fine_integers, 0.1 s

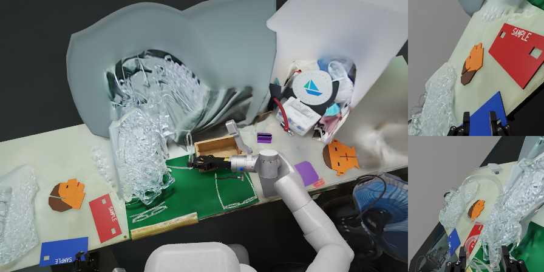R 434 7 198, 17 97 -18, 63 -25 -73, 46. L 161 410 57, 90 36 -24, -2 -53 -85, 27. Camera 73 -12 1133, 44 -2 -90, -6 -100 -1
43362,721,19818,-17346,-4926,-6571,4567,16073,41013,5685,-18755,6629,-11626,2682

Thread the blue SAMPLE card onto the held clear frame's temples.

43368,720,19843,-17356,-4925,-6564,43,12427,42543,4564,-18833,7450,-10074,2555
